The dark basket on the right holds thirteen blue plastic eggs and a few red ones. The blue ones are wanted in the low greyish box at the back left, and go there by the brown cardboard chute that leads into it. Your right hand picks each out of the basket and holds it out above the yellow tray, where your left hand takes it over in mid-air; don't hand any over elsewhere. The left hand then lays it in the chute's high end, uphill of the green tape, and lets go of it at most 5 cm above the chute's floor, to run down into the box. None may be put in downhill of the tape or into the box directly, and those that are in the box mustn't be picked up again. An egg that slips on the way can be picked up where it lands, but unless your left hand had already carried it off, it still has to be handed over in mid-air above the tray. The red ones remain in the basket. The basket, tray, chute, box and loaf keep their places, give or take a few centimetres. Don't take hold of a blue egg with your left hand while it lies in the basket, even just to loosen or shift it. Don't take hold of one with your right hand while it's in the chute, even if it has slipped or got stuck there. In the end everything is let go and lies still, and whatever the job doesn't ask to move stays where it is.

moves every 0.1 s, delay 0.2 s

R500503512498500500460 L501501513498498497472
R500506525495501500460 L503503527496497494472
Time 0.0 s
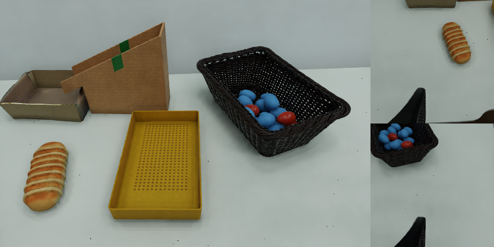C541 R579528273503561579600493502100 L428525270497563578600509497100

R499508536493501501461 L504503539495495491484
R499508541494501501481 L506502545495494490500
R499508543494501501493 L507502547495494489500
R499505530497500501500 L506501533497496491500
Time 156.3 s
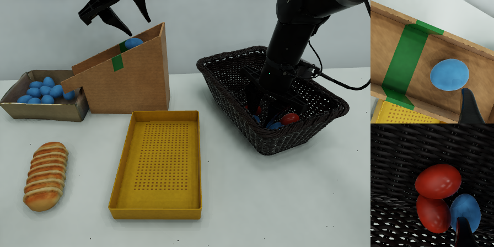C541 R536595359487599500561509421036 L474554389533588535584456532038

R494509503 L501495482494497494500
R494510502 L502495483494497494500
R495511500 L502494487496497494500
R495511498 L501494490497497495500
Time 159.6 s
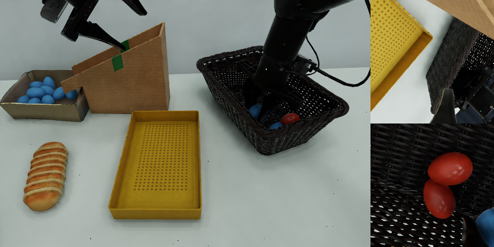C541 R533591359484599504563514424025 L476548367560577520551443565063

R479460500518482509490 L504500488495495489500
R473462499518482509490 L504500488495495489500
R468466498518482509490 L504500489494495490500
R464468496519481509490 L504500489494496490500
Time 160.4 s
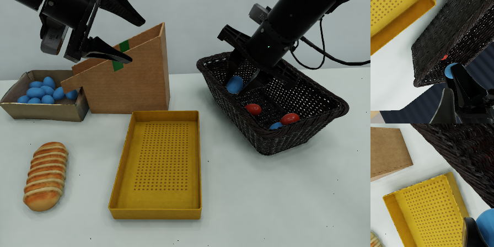C541 R517572356459588525579548461025 L478550359574565518528445579063

R462473495519482509490 L507500488495496489500
R462473494519482509490 L508500488494496489500
R462472494519482509490 L509500488494496489500
R462472493519482509490 L510500488494497489500
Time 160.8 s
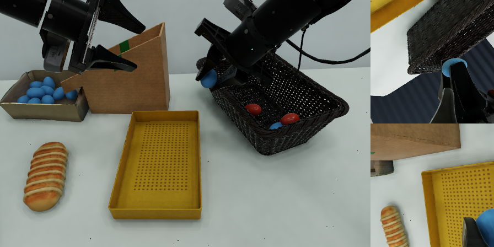C541 R505567354444577530578561486025 L480551355579558519516449585063

R464472493518483508490 L511500490495498490500
R468474493516484508490 L511499492497499492500
R473478492513486507490 L511500493498500493500
R482483494509490505490 L509500493498501495500
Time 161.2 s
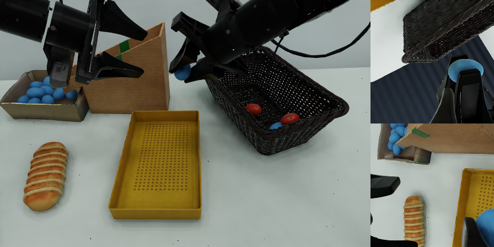C541 R493561353433566533572568511025 L482552352583551521506454589064

R485486495507492504490 L509501494499502497500
R486487495505493503490 L509502494499503498500
R486487495505493504490 L510502494500503498500
R486486495505494504490 L509503495500503498500
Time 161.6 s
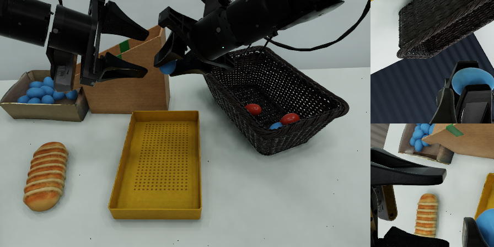C541 R488557351427560532568569524025 L483552352584549523502455589064

R487486496505494504490 L508503495500503498500
R487486497504494503490 L508504495499503499500
R487486497504494503490 L508504495499503499500
R488486497504495503490 L508503496
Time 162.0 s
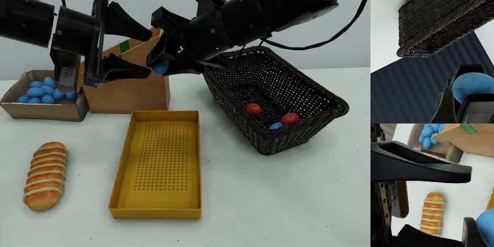C541 R485556350425558531566570529025 L484552352585548523502454589064

R491488497504495503490 L506503496
R494490498503496502490 L505502497
R495490499503497502490 L505501497
R496490499502497502490 L505501497
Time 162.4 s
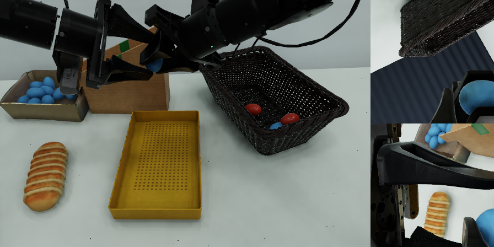C541 R483555350424557530564570532025 L485553351585548522503455589064

R496490499502497502490 L504501497
R496491499502498502490 L503499498
R498494500 L502499499
R499496500 L502498499
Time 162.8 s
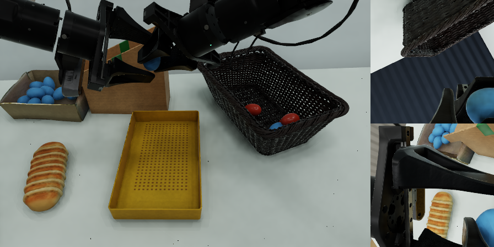C541 R482554349423556530563570533025 L486554351585548521503456590064

R499496500
R500497501
R500497501
R500497500
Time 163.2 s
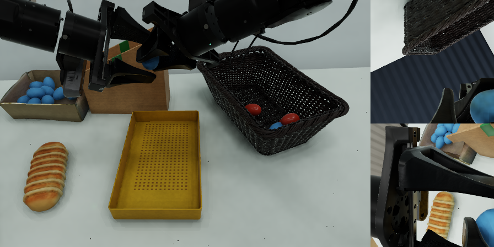C541 R482553349422555529562570535025 L486554350586548520504456589064

R500498500
hold
hold
hold
hold
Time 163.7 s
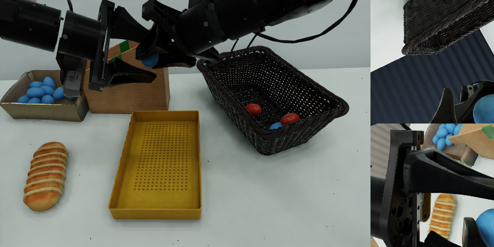C541 R482552349422555530562570535025 L486554350586547520504455589064

L500500501500500500460
L500500500500500500460
L499500500500500500460
L500501499500500500463
L500501499500500500464
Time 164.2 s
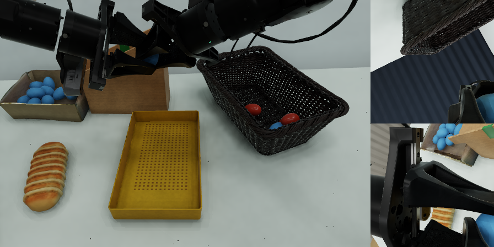C541 R482552349422555530562570535025 L486553351586547520504455589038

L500501499500500500464
L500501499
L500501500
L500500500
L500501499
R501500500500500500530 L500501500
R502499500500500500530
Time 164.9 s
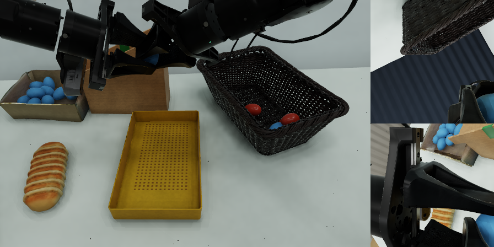C541 R482552349422555530562570535025 L486553351586547520504455589037

R505497498499500500519 L497499500501501502490
R509494496 L495498501502502504490
R518493494498499497500 L490495509506505510490
R527493493497498493500 L485490517510507515490
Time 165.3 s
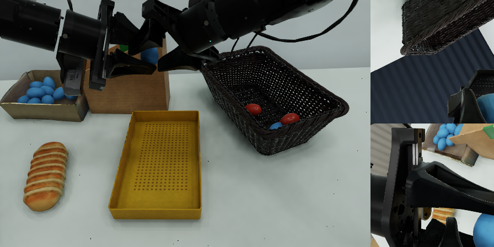C541 R482551349421554530562570535053 L486553351586548520505454589037

R537502496496497488500 L484489525512507518490
R542512499495496485500 L484491529513507519490
R533514500495497488500 L486494524510504514490
R532516503495496488500 L487498524509504514490
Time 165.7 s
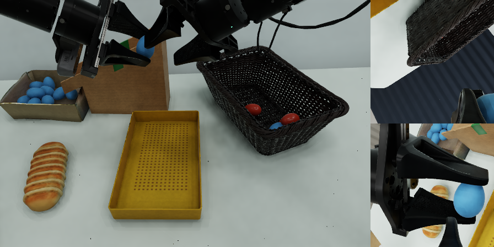C541 R489549348424559528565568535053 L484551354582555517518448584037

R533516505495496487500 L488501526510505516490
R528514505496497489500 L490501522508504513490
R532521506495497487500 L491500523509505514490
R534526507494497486500 L492500525510506515490
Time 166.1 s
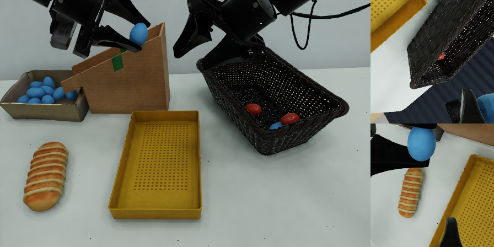C541 R500552348431570521572560535053 L481549362574565518532442575037

R528522506495498488500 L494500521508504513490
R531524507495498487500 L493500522509505514490
R534525507495497486500 L493500525510506515490
R529522507495498488500 L493500522508505512490
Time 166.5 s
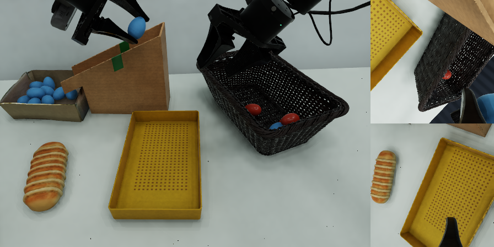C541 R510558350442580515579551535053 L478549370564574520547441566037

R532524507495498487500 L493502523509504513490
R535526508495497486500 L493503526510505515490
R529522506496498488500 L494503522509504513490
R532524507495498487500 L494505523509505514490
